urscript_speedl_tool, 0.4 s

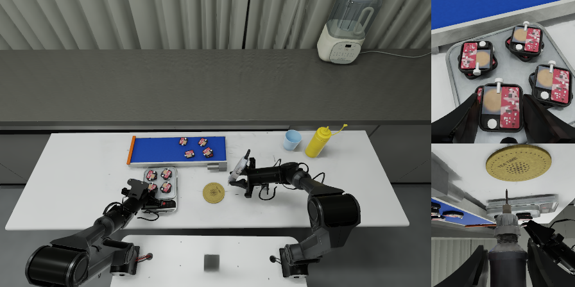R 65 806 395, -84 51 16, -19 -1 -98, 33. L -264 865 376, 18 67 72, 95 6 -30, 36. Camera 933, 0 82 57, 100 0 0

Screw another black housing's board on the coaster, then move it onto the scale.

speedl(in_tool([-0.001, -0.002, -0.001, 0.00, 0.00, -0.01]), a=5) # right
rq_move(234) # right
speedl(in_tool([-0.017, -0.019, 0.007, 0.05, -0.06, -0.05]), a=5) # left
rq_move(191) # left
